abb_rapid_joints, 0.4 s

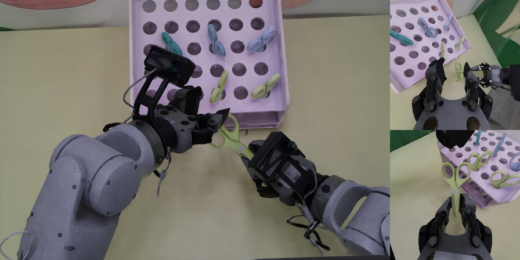R joints -93 -70 74 -112 -71 -31 35, 383 -45 132, 53 71 -47, 80 -60 -1, 18. L joints 76 -80 -70 -111 53 1 -62, 443 22 204, 53 -62 -58, -49 -78 39, 42. Camera 186 46 1037, 26 0 -97, 0 -100 0
T_ROB_R: MoveAbsJ [-92.5,-69.8,74.3,-112.0,-71.1,-30.8,35.5], vmax, fine, tool0;
T_ROB_R: g_MoveTo 17.7;
T_ROB_L: MoveAbsJ [75.8,-80.2,-70.2,-111.4,52.9,0.7,-61.5], vmax, fine, tool0;
T_ROB_L: g_MoveTo 41.9;

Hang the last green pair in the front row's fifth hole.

T_ROB_R: MoveAbsJ [-91.0,-71.7,74.2,-102.2,-76.8,-34.5,11.3], vmax, fine, tool0;
T_ROB_R: g_MoveTo 0.0;
T_ROB_L: MoveAbsJ [80.2,-79.3,-78.5,-109.4,35.5,-5.8,-64.9], vmax, fine, tool0;
T_ROB_L: g_MoveTo 42.3;
